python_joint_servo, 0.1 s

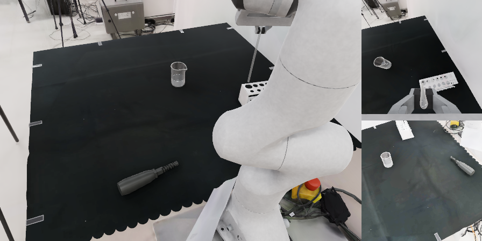R joints -29 -6 0 -136 7 150 28, 478 -270 336, 32 -11 -94, -32 -95 0, 7. Camera -240 299 750, 66 -25 -71, -34 -94 2
arm.servo_j([-0.511, -0.100, -0.008, -2.378, 0.127, 2.620, 0.497])
arm.gripper.move(0.007)

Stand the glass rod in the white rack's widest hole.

arm.servo_j([-0.512, -0.058, -0.019, -2.390, 0.153, 2.672, 0.457])
arm.gripper.move(0.000)
